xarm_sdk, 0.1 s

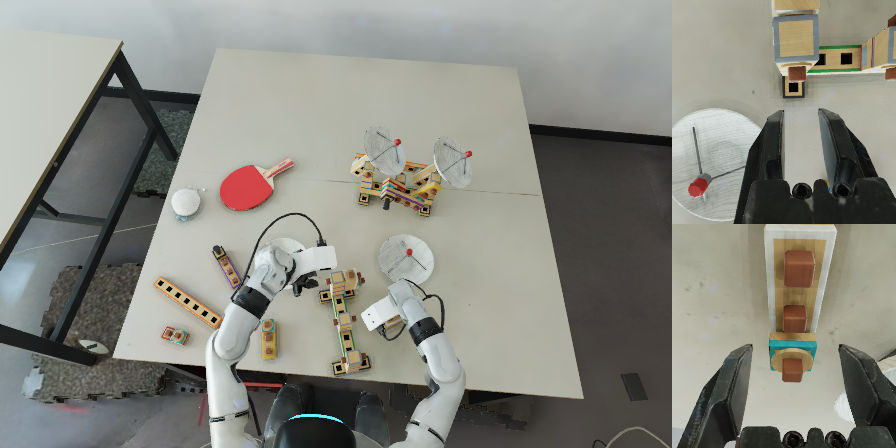R 361 -190 55, 12 -22 -97, 87 50 -1, 56. L 382 48 163, 12 -47 -88, -96 -27 1, 23. Camera 65 -12 1050, 47 2 -88, 6 -100 1
right.set_servo_cartesian([360.5, -190.1, 54.5, -179.5, 14.3, 120.1])
right.set_gripper_position(569)
left.set_servo_cartesian([382.0, 48.0, 163.3, 179.5, -28.9, -74.3])
left.set_gripper_position(231)

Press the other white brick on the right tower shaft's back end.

right.set_servo_cartesian([362.6, -195.1, 40.0, -179.4, 14.8, 119.8])
right.set_gripper_position(579)
left.set_servo_cartesian([382.1, 48.1, 163.3, 179.6, -28.9, -74.5])
left.set_gripper_position(240)
